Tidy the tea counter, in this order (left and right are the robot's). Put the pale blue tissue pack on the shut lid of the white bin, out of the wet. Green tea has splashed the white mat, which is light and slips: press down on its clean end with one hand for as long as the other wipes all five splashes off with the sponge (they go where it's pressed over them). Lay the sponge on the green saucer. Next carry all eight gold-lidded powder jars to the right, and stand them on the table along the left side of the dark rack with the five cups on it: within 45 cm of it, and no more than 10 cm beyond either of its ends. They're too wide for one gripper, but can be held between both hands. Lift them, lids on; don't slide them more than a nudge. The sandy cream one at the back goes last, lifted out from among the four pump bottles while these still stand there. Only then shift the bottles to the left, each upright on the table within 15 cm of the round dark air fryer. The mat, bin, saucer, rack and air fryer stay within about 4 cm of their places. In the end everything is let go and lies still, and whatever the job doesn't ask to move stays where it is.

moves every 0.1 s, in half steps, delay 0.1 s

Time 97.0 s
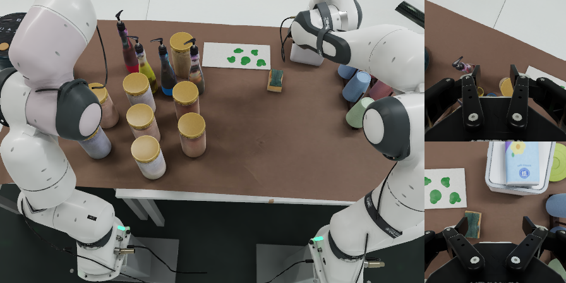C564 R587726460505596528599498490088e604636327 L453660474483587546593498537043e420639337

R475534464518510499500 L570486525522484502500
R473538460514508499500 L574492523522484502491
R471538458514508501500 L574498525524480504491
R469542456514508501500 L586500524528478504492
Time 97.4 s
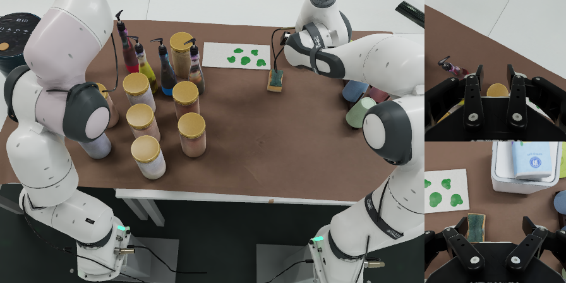C564 R582733458509593535599496485088e603636326 L464659475478581554589495544034e424640338

R475532460512506501500 L570502521522484502500
R475534456510504501500 L572512519524484502491
R475536456508504503500 L568516519526482502491
R471544454508504503500 L578522518530478504492
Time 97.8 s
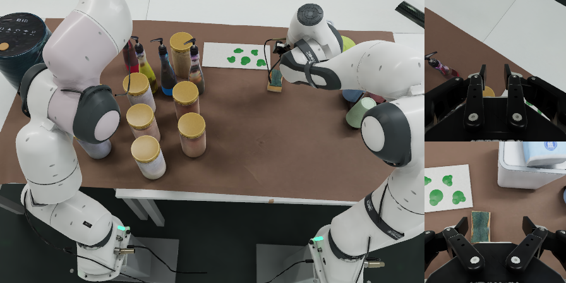C564 R577739455511591539598496482088e602636325 L476661477471574560585491551025e430643340

R466548450508504503500 L583536514530478504490
R464552451506504504500 L583546512532478504490
R464554453506502504500 L577550510531476506491
R475540464504502504500 L551536510524482504500
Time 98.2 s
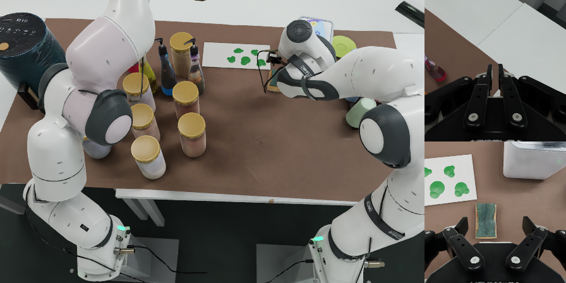C564 R572746449512590541598496481088e601636325 L489667477464565567580485558011e436646342

R478538470 L543534507522482504488
R482536475 L533530508520484504488
R482534477 L530530504520484504490
R484534479 L528528504518484505500
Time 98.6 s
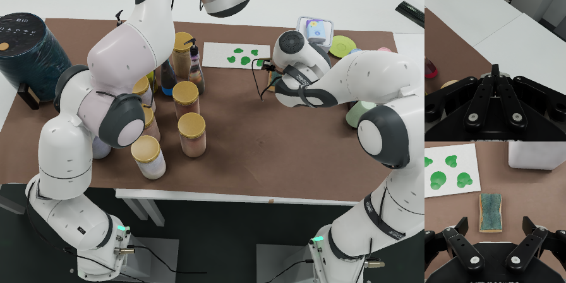C564 R568751446513590542598496480088e600636325 L496675477458558570576480562000e442650343

R487530481 L526524504516486505500
R491524485 L517512507514490503500
R493520486 L513508507512492503500
R495518486 L507504508510492503500
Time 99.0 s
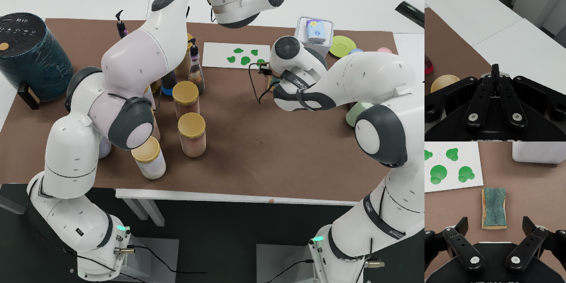C564 R566754444512590542598496480088e599636326 L501680476454553571573477564000e446653344

R495518486 L506504506510492503500
R495518484 L508506503510492503500
R495518484 L510508503512492503500
R495518486 L510508503512492503500
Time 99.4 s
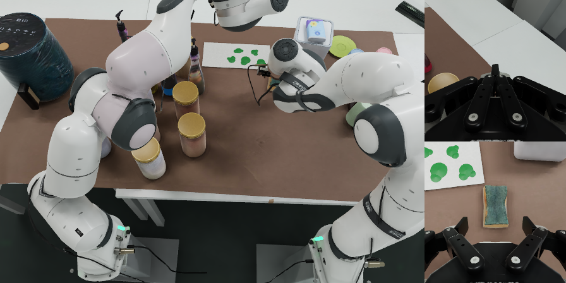C564 R565755443513590542598496480088e599637326 L502682476453551572572476565000e448654344

R497516486 L506504506510492503500
R499514488 L502498506508494503500
R501512490 L498494506506494504500
R501510492 L498490506506496504500
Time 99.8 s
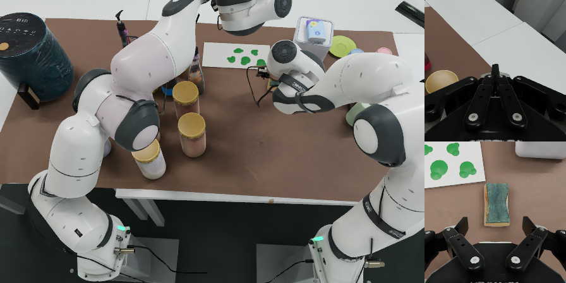C564 R564756443513590542598496480088e598637327 L503684476452550572571475565000e449656345

R501508492 L498490506506496504500
R501508492 L498492506506496504500
R501504492 L500496504504496502500
R500502496 L502498504
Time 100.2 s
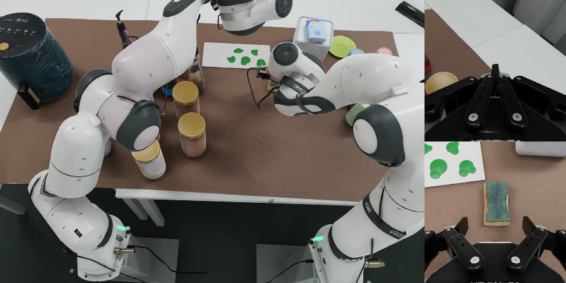C564 R564757442511590543598497480088e598637327 L503683476450548572571474566000e450656345

hold
R500496500
R500496500
R502496500
